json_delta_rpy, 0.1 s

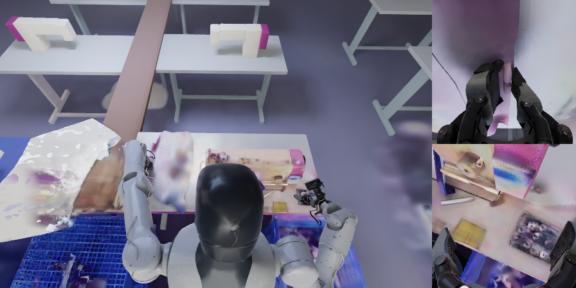R 358 -447 163, 76 31 -57, 38 -92 1, 121. L 549 438 27, 7 0 -100, 0 100 0, 9. Camera -92 26 1271, 55 -1 -83, 0 -100 1

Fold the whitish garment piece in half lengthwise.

{"left": {"position": {"x": 0.2, "y": 0.2, "z": 2.3}, "rotation": {"roll": 0.0, "pitch": 0.0, "yaw": -0.1}, "grip": 0.00}}
